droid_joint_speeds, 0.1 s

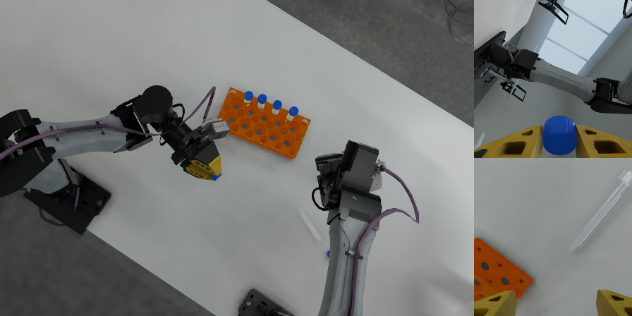R joints 16 99 76 -51 -1 61, 359 -207 105, 25 9 -96, -68 -70 -24, 51. L joints -28 95 36 49 75 -111, 219 13 183, -23 -97 -4, 48 -15 86, 20. Camera 211 -50 971, 8 5 -100, 55 -84 0

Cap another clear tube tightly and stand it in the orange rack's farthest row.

[-0.01, 0.05, 0.05, -0.05, 0.02, 0.11, 0.45, 0.00, 0.00, 0.00, 0.00, 0.00, 0.00, 0.92]
